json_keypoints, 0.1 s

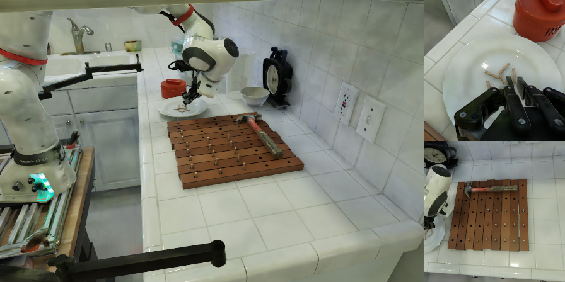R 486 273 43, -38 56 -74, 83 56 1, 15. Camera 344 -796 500, 19 83 -52, 97 -23 0
{"arm": {"points": [530.7, 205.9, 131.2, 471.4, 263.5, 42.6, 500.1, 282.9, 42.7]}}

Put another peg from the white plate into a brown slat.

{"arm": {"points": [532.8, 216.7, 118.6, 471.6, 278.0, 33.8, 500.3, 297.1, 33.9]}}
